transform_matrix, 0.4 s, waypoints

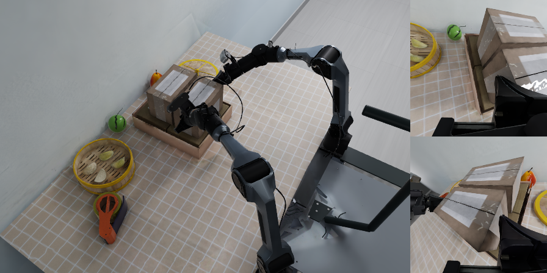R 506 -197 176, 61 60 -51, 48 -80 -37, 0. L 503 12 177, 63 -33 -71, -24 -94 22, 0. Camera 1 692 1140, 32 -53 -79, -85 -52 0
right matrix: 0.630 0.476 0.614 0.506 0.013 -0.797 0.604 -0.197 0.777 -0.373 -0.508 0.176; gripper: 0.000
left matrix: 0.740 -0.241 0.628 0.503 -0.030 -0.945 -0.327 0.012 0.672 0.223 -0.707 0.177; gripper: 0.000

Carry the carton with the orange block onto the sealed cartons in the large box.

right matrix: 0.625 0.532 0.572 0.499 0.035 -0.751 0.659 -0.169 0.780 -0.392 -0.488 0.174
left matrix: 0.702 -0.298 0.647 0.500 -0.024 -0.917 -0.397 -0.019 0.712 0.263 -0.651 0.179
